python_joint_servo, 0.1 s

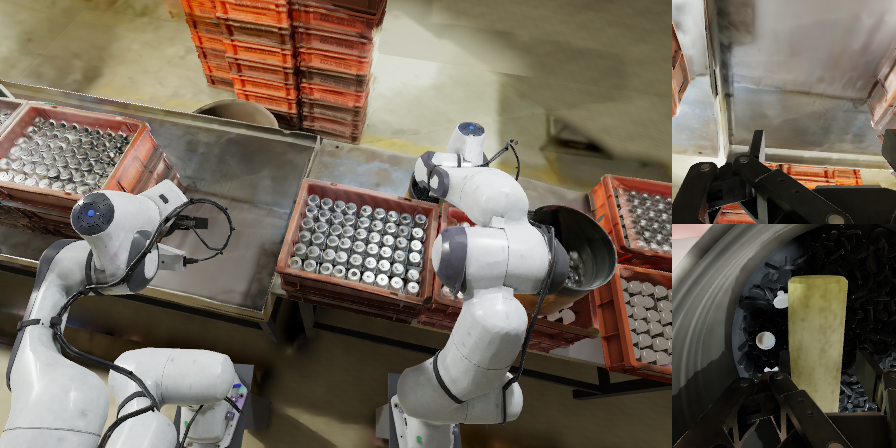R joints 2 21 -8 -111 -1 131 8, 611 -379 146, -2 -6 -100, 24 97 -7, 53. L joints 1 -62 8 -161 4 126 4, 347 352 388, 46 -1 -89, 1 100 -1, 88. Camera -84 -37 1192, 49 1 -87, 6 -100 1
right.servo_j([0.028, 0.372, -0.140, -1.930, -0.014, 2.285, 0.134])
right.gripper.move(0.053)
left.servo_j([0.024, -1.089, 0.137, -2.805, 0.078, 2.191, 0.075])
left.gripper.move(0.088)

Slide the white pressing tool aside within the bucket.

right.servo_j([0.044, 0.362, -0.154, -1.952, -0.057, 2.295, 0.156])
right.gripper.move(0.052)
